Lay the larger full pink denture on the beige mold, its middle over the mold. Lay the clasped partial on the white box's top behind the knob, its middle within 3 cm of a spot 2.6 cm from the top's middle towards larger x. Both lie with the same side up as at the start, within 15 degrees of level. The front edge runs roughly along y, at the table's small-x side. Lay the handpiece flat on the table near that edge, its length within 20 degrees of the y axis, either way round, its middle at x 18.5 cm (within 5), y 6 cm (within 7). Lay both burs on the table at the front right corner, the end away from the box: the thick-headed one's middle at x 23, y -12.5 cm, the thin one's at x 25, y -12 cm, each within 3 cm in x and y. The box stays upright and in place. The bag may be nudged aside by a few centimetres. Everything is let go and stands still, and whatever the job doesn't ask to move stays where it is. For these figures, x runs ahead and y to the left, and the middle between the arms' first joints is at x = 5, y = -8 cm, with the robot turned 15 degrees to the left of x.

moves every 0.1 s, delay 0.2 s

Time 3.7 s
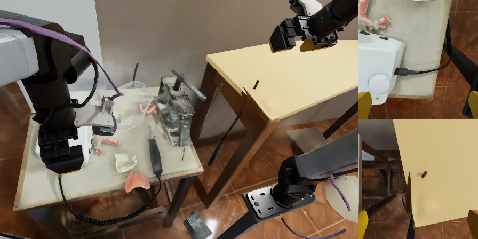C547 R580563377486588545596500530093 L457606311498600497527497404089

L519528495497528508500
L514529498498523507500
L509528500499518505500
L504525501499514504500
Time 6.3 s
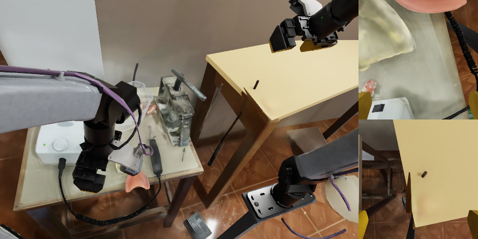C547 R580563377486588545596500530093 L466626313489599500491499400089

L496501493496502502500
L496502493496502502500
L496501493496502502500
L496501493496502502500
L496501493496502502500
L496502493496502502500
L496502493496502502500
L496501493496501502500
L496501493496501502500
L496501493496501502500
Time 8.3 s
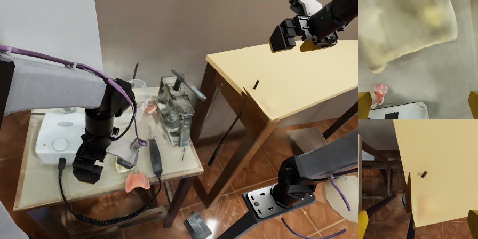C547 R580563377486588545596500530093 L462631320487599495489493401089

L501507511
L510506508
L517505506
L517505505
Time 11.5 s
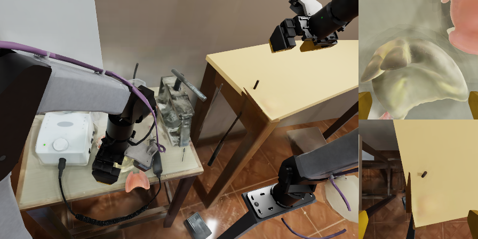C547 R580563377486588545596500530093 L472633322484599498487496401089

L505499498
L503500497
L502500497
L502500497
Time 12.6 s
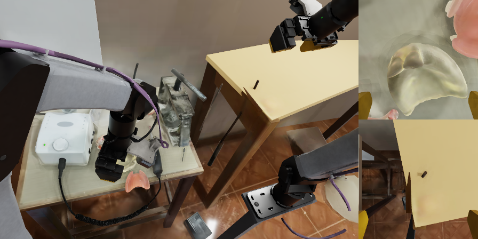C547 R580563377486588545596500530093 L474631322486599498489496401089

L468489504499497504500
L476490504500500503500
L478491504501502503500
L479493505502502503500
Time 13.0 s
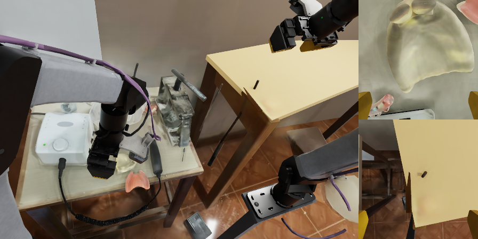C547 R580563377486588545596500530093 L466630323485599493496492400089

L480493504502502504500
L483497503502502503500
L487500502502503503500
L488501501502502503500
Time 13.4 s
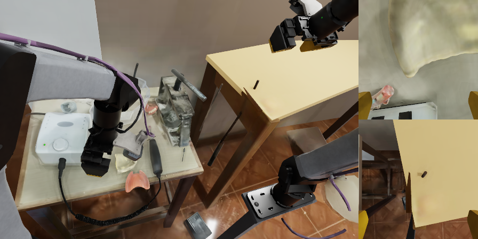C547 R580563377486588545596500530093 L464630324485599492496492400089

L488504501502502503500
L489507501503502503500
L489506502503502503500
L490507503503502503500
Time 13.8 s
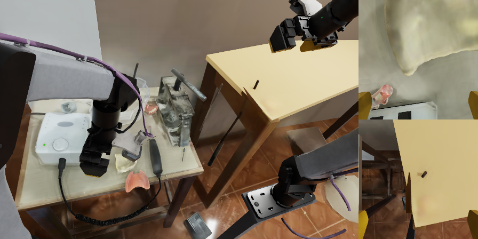C547 R580563377486588545596500530093 L464631323485599492496492400089

L490509503503502503500
L490509503503502503500
L490508503503502503500
L490508502503502503500
L490508502503502503500
L490508503503502503500
L490508503502502503500
L490508502502502503500
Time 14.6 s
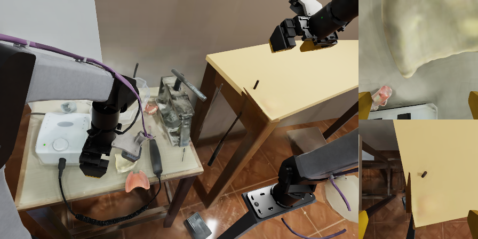C547 R580563377486588545596500530093 L464631323485599493496492400088

L490508502502502503500
L495508499502502503500
L500508496502502503500
L506508493502502503500
L509508491502501503500
L514508488
L514506488
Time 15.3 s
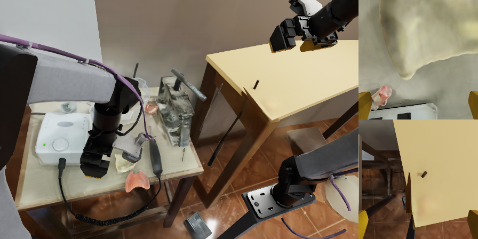C547 R580563377486588545596500530093 L465631322482598494495493400088

L509504493
L508504493
L507504493
L508504492
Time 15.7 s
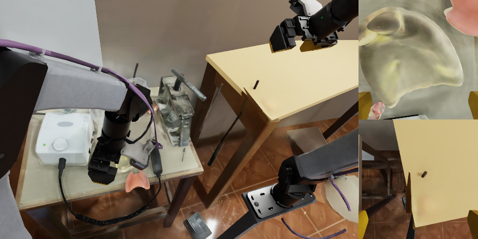C547 R580563377486588545596500530093 L469632320482598495494493400088

L506504493
L505504493
L505504493
L506504492
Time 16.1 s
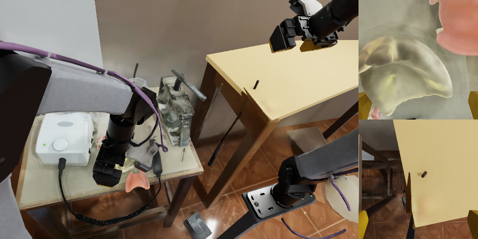C547 R580563377486588545596500530093 L472632319482598495494494400088

L506504492
L503504494
L500504495
L498504496
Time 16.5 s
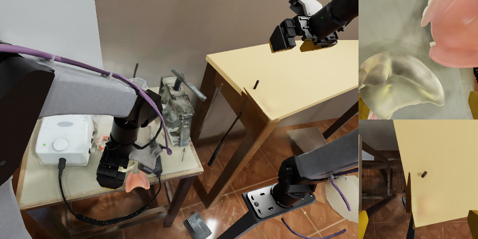C547 R580563377486588545596500530093 L474632318482598496494495400088

L498504496
L498504496
L498504496
L499503497
hold
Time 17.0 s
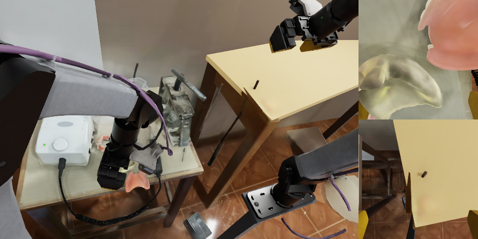C547 R580563377486588545596500530093 L474633317481598495495494400088

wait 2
L501494501
L500487501
L501478502501496499500
L502469503501493498500
L504466504501486495500
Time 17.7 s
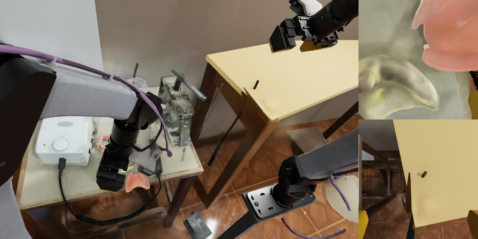C547 R580563377486588545596500530093 L474633316481598494496493400088

L503468503501481494500
L502473500501476493500
L501476500501473492500
L501478502502472491500
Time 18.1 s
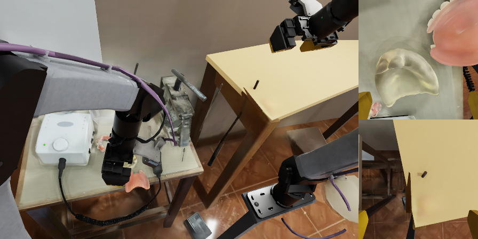C547 R580563377486588545596500530093 L476627318486599493509494401088

L503478504504472491500
L503479505505472490500
L503480506506472490500
L503483506507471490500
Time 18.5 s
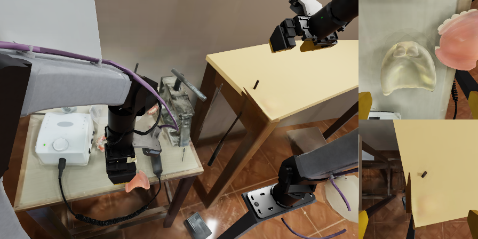C547 R580563377486588545596500530093 L477625317495599491534493406088

L502486507507471490500
L502488508508471490500
L502487511510471489500
L502487512512472489500
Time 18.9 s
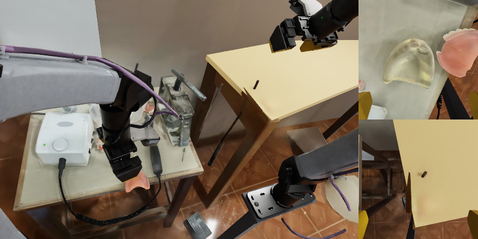C547 R580563377486588545596500530093 L477623317504600495559493420088

L502486513513472490500
L502486515514472490495
L502487517514472490495
L501487517515472491500
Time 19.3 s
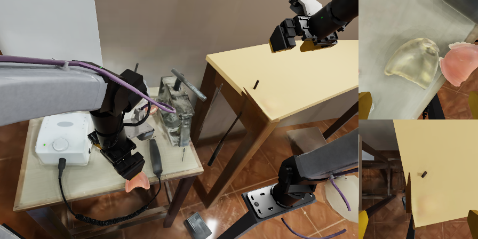C547 R580563377486588545596500530093 L477622317510599504577494437085

L500486519516471492500
L499486520517471493500
L498485521519471494500
L497485521520472496500
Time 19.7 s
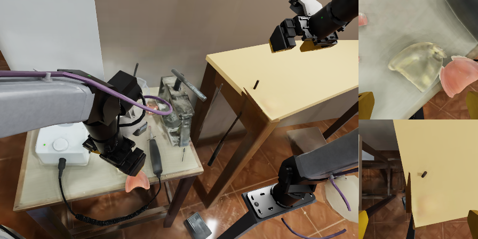C547 R580563377486588545596500530093 L477621318514598513589493456084

L497484522520472497500
L496484523521471498500
L495484524521470499500
L494484523522470500495
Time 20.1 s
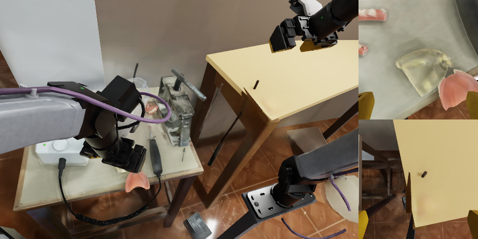C547 R580563377486588545596500530093 L477621319510596527598495481084

L493482524522470500495
L492482524522470500500
L491481524523469501500
L491482524522469502500
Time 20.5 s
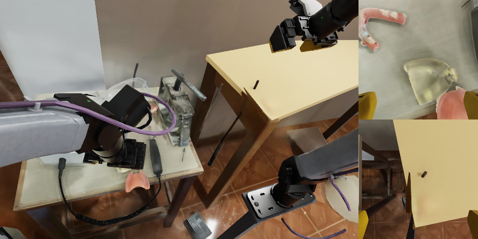C547 R580563377486588545596500530093 L477621321500592539600498505079

L490484523521469503500
L490487522520468504500
L491487523519468505500
L493484524519469505500
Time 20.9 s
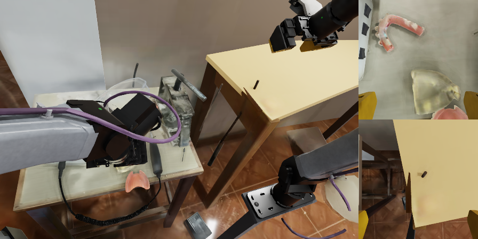C547 R580563377486588545596500530093 L475622322485587547595500530079

L492483523519469506500
L490486520517469507500
L489489517514469508500
L489492517512469508500
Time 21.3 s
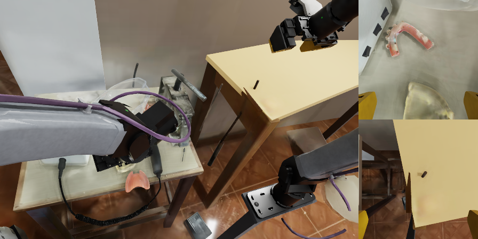C547 R580563377486588545596500530093 L476622327469582548584499555079

L488493516511469508500
L487497514510473507500
L485499512509477507500
L483499511507482507500
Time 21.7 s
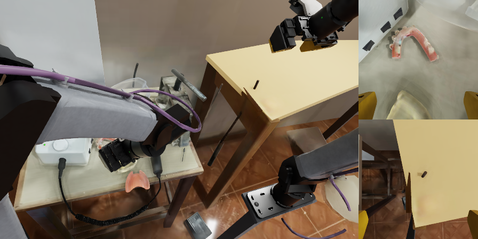C547 R580563377486588545596500530093 L477626330455579541565498576079

L485496511506487507500
L484494512506491507500
L484493511506495507500
L484494511505497507500
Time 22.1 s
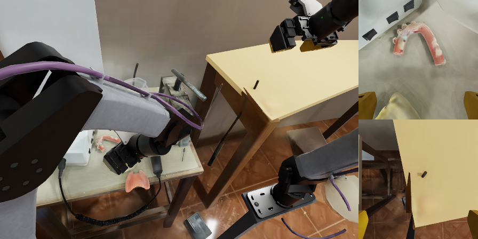C547 R580563377486588545596500530093 L476629331450579536556498583079

L484496511505498507500
L484498512505498507500
L485499511505499507500
L486497510504499507500
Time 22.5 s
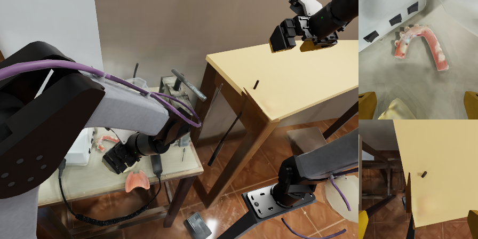C547 R580563377486588545596500530093 L475629331449578535554497584079

L487496510504499507500
L488495510504500507500
L489494510505500507500
L490494510505500507500
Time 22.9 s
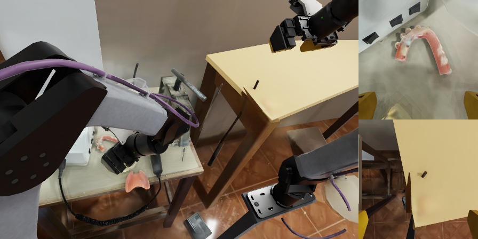C547 R580563377486588545596500530093 L474630332448578535554498584079

L490494510505500507500
L490494510505500507500
L490493509505500506500
L490493509504500506500
L490493509504500506500
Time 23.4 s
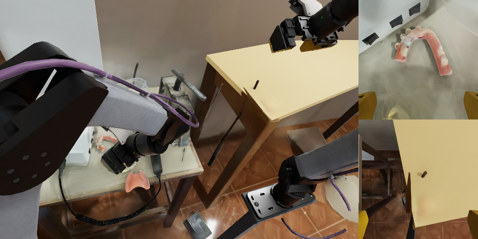C547 R580563377486588545596500530093 L474630332448578535554498584079

L490493509504500506500
L490493509504500506500
L490493509504500506500
L491494509504500506500
L493495507504500505500
L497496505502501503500
L499497504502501502500
